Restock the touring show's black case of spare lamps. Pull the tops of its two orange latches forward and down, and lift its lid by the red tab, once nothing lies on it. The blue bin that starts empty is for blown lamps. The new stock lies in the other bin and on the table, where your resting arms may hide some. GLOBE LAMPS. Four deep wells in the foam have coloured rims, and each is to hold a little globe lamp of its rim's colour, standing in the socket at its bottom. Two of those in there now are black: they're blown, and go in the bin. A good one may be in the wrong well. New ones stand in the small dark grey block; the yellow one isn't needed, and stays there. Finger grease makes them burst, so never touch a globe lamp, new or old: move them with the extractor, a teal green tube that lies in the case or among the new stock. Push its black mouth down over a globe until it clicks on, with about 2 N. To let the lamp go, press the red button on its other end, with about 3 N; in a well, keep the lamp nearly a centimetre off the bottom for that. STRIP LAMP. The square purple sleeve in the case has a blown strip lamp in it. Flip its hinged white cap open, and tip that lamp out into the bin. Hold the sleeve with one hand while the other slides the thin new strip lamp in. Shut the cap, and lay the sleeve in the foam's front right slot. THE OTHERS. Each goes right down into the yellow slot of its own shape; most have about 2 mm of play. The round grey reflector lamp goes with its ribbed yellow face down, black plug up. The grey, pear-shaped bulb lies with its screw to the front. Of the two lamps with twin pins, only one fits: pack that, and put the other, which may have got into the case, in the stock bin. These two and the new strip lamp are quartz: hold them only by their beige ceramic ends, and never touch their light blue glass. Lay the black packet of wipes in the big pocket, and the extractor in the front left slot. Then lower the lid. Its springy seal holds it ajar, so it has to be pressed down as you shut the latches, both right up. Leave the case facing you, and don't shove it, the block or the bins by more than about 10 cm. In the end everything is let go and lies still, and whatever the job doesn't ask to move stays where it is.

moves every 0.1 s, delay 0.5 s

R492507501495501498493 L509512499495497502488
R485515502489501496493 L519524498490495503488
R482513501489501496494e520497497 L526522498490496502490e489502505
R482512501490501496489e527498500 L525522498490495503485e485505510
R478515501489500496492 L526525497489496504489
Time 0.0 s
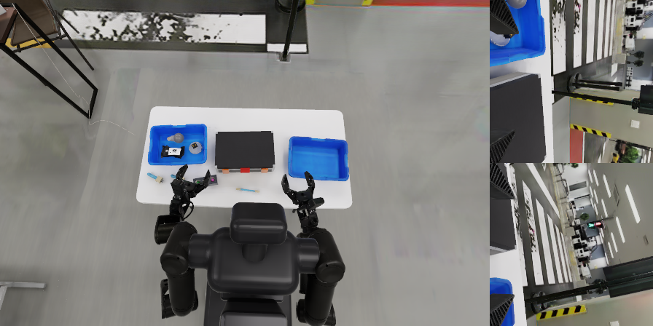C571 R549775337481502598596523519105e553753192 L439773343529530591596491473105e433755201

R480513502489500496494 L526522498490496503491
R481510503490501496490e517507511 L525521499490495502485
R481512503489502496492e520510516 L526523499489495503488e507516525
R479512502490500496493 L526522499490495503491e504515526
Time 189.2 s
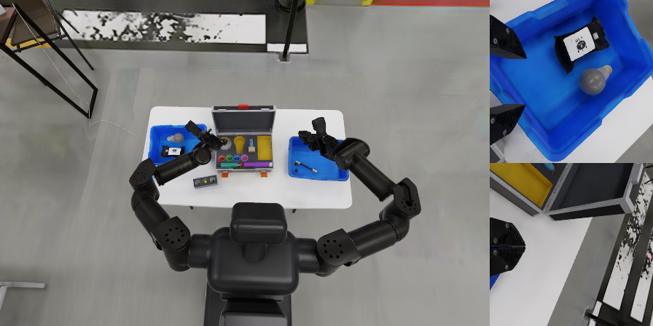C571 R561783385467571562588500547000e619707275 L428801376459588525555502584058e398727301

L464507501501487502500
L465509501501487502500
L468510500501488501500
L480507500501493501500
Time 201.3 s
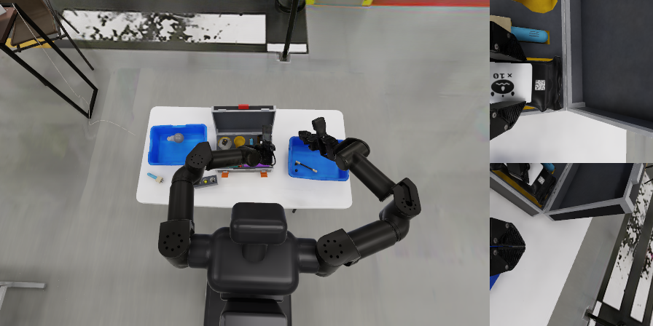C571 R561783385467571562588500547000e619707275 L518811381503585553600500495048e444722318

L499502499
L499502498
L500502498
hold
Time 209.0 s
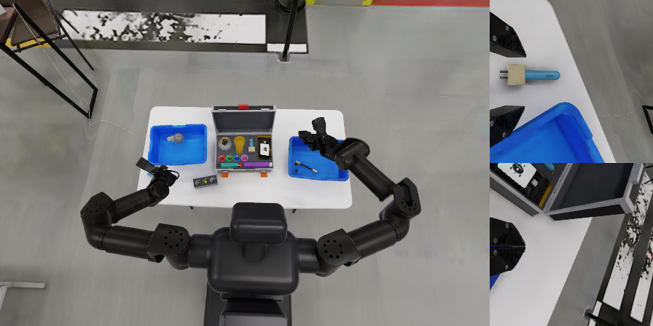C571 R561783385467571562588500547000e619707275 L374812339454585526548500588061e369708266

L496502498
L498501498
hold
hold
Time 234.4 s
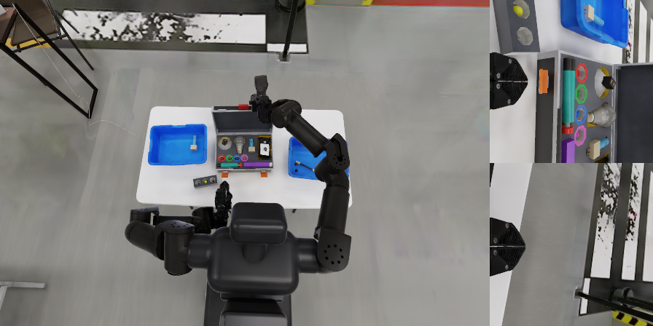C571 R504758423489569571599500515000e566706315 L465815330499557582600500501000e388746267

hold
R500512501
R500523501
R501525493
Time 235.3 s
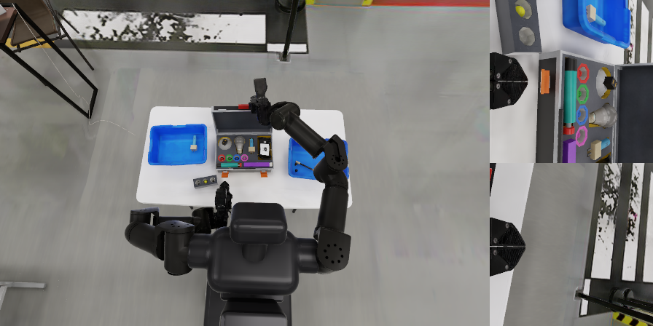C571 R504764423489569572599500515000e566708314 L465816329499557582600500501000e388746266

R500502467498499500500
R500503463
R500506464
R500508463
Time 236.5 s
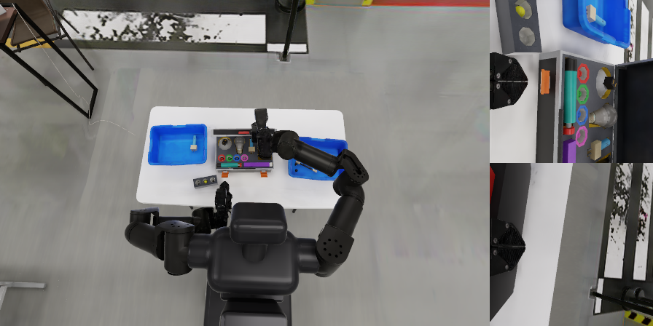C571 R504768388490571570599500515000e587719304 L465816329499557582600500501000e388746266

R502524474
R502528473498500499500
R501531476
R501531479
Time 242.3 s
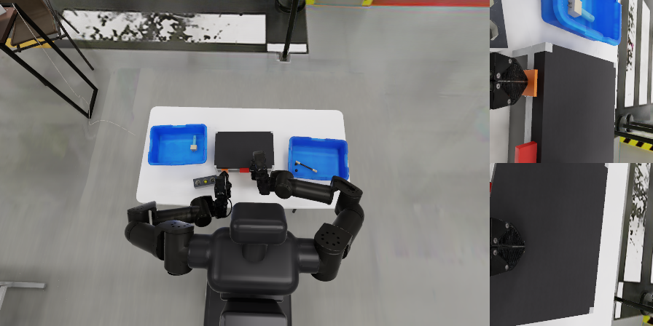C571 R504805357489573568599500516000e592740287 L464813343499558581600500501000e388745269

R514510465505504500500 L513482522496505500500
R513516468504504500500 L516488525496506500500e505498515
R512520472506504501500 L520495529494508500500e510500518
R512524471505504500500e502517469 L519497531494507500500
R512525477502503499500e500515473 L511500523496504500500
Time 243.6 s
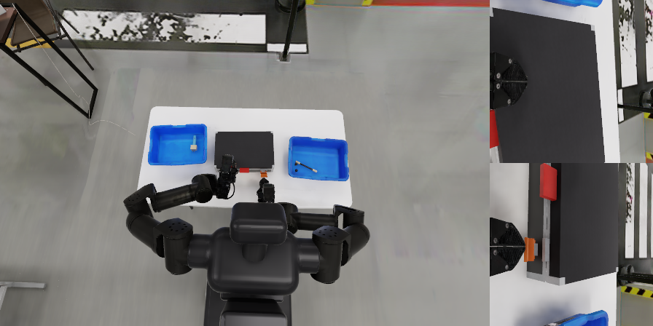C571 R516812331498559581600500502000e599750265 L475802355511570571599500484000e390740281

R502500502 L501507500
R502500502 L500509499
R502500502 L501508498
R502500502 L500506497
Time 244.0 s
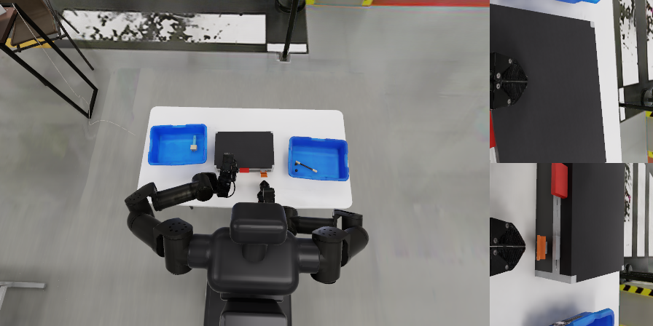C571 R517816329499558582600500501000e598752262 L476803357512571570599500483000e391740282

R502501501e500502495 L500506496
Re500502495 L500506496
L500505496
L499505496
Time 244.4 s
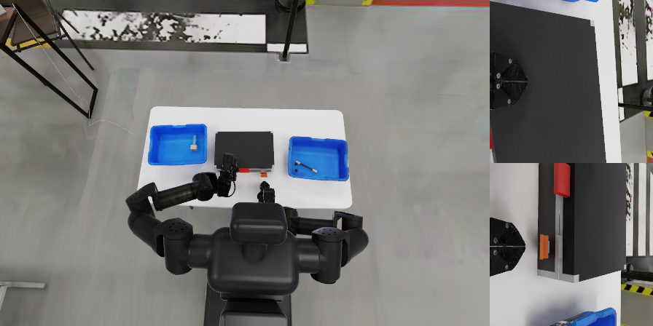C571 R517816328499558582600500501000e598753260 L476804358512570571599500483000e391741282

L499506496
L500505496
L500505496
L500505496
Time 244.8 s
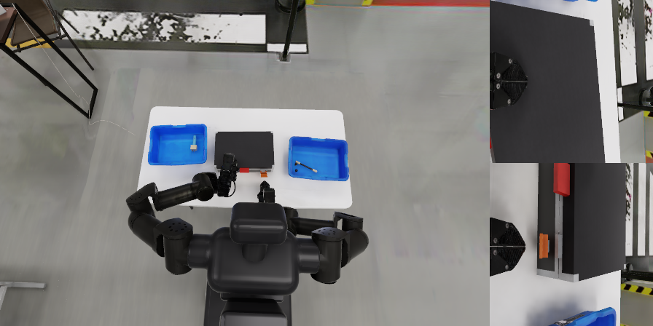C571 R517817329499558582600500501000e598753259 L476804358512570571599500483000e391741282

L499505496
R500499503 L500505496
R499498506 L500505496
R499498508 L500505496
R499497509 L500505496
R498497509 L499505496
R498496509e497503498 L499505496
R497497509e497503497 L500505496
R498497507 L500505496
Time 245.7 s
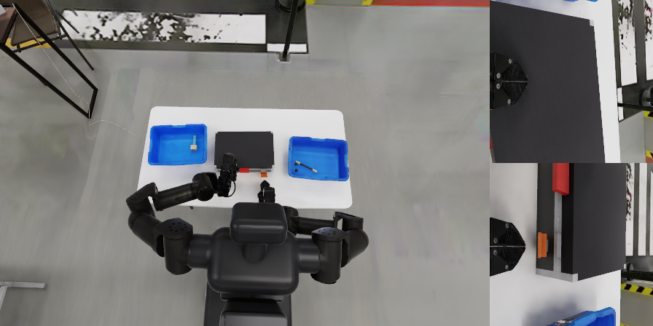C571 R517817330500558582600499501000e598753260 L476804358512570571599500483000e391741282

R497497508 L500505496
R498497508 L500505496
R498496509 L500505496
R498496509 L500505496
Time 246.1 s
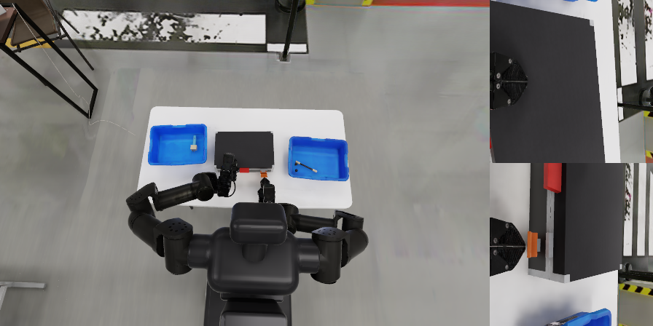C571 R518816333500558582600499501000e598753260 L476804358512570571599500483000e391741282

R498495510 L499505496
R498495509 L500505496
R499495509e498502499 L500505496
R499495510e498502499 L500505496
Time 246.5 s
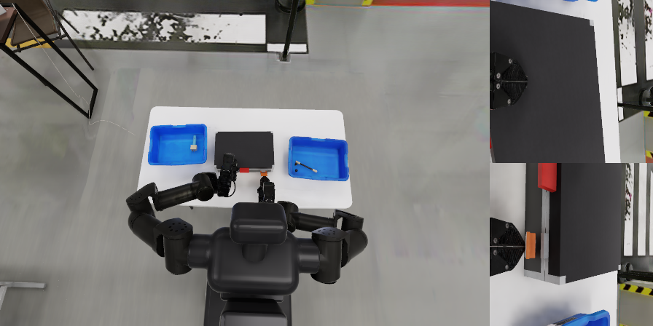C571 R517816335500558581600499501000e597753261 L476804358512570571599500483000e391741282

R499496509 L500505496
R498496508 L499505496
R498496509 L499505496
R498495509 L500505496
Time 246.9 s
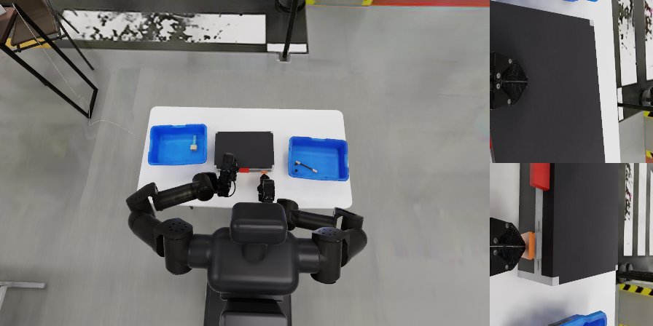C571 R517815338500558581600499501000e597753262 L476804358512570571599500483000e391741282

R498495508 L500505496
R498495507 L500505496
R498495506 L500505497
R500500500500500500500 L500505497
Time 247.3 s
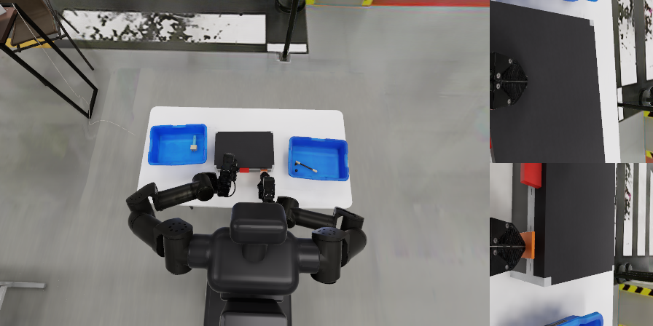C571 R517814341500558581600499501000e597753262 L476804358512570571599500483000e391741282

L499505497
L499505497
L500505497
R505486490500500500516 L495487494499501500514
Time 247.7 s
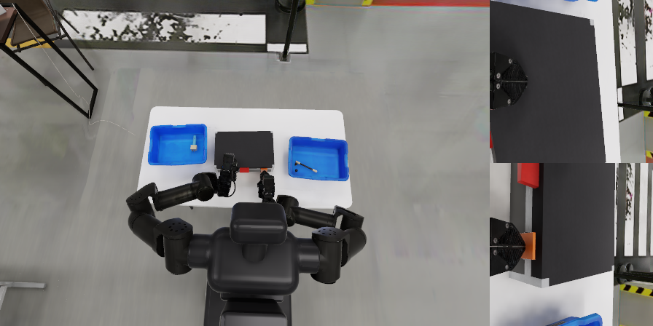C571 R517814342500559581600499501000e597753262 L476805358512570571599500484000e391740282

R510473479500500500516 L489469491499501500509
R512467478500500501536 L480465491500500500523
R511469483500499501528 L477470491502499500517
R507479491500499501519 L482484492501499500513
R507480493500500501529 L485487492501500499522
R509478493500500500524e511491491 L483486491501500499519
R509477493500500500518e511490490 L482486491501500500514
R505487495500500501507 L491490495500500500505
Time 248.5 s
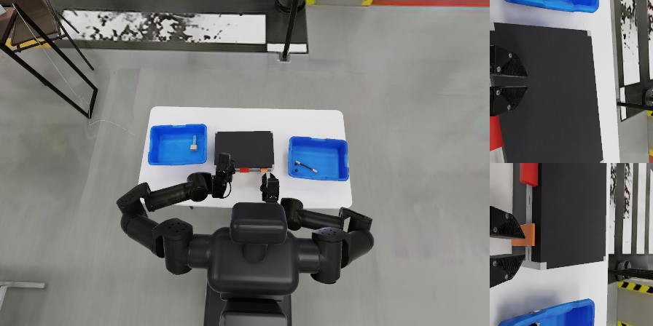C571 R522804336500559581600498501025e603748260 L471796353512571569599500483016e385734280

R501495498 L492492497500500500519
L491491497501500500518
R499499499 L491490498501500500514
R499499499 L494492497501500499505
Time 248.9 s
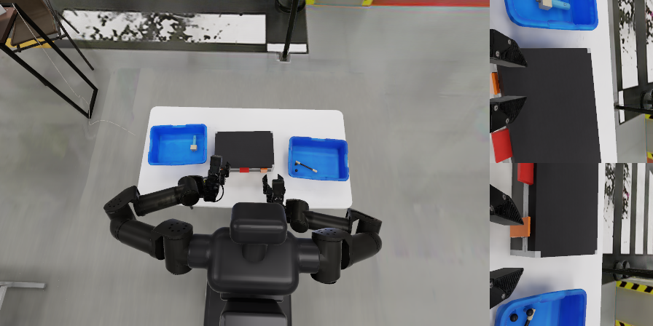C571 R526796333500559581600498501056e608744258 L463792349512571569599500483039e379728275

L495493498
Re498504494 L495494498
Re498504494 L495494498
L495493499
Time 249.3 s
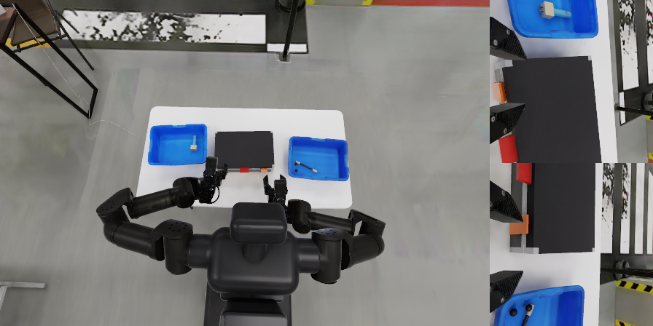C571 R527794332500559581600499501060e610742256 L459789347512572569599500483056e375723272

L496494499
L499496501
L501497501
L501497502
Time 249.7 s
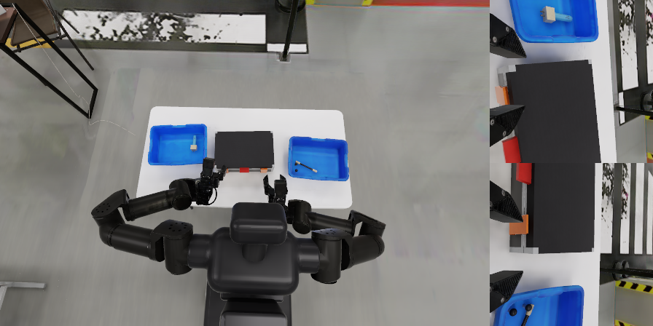C571 R527794332500558581600499501060e610743255 L457788345512571569599500483059e373720270

L501497502
L501497502
L501498501
hold
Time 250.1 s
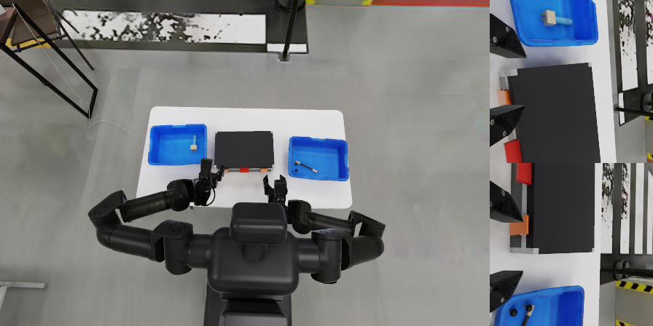C571 R527794332499558581600499501060e610743255 L456787345512571569599500483059e372718268

hold
hold
hold
hold
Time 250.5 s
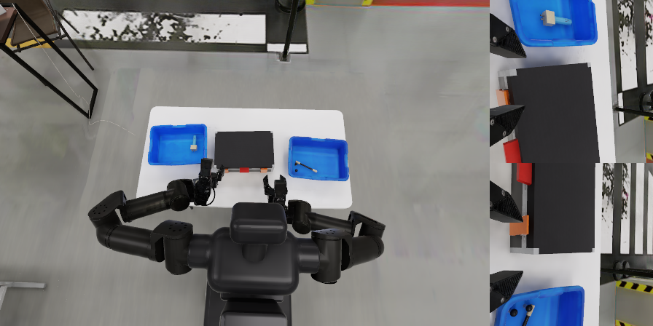C571 R527794332499559581600499501060e609743255 L456786345512571569599500483059e372718268

hold
hold
hold
hold
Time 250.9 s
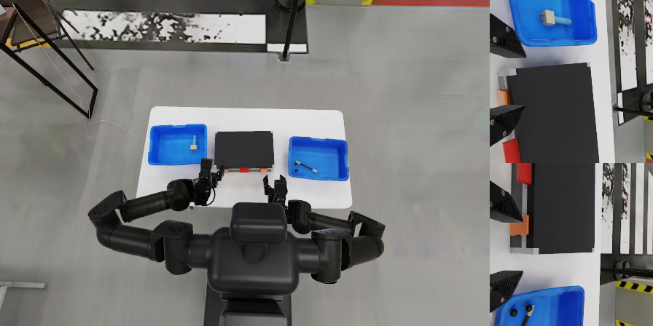C571 R527794332499559581600499501060e609743255 L456786345512571570599500483059e372718268

hold
hold
hold
hold
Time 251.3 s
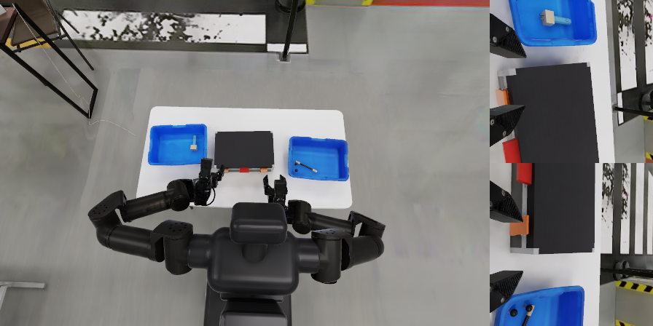C571 R527794332499559581600499501060e609743255 L456786345512571570599500483059e372718268

done
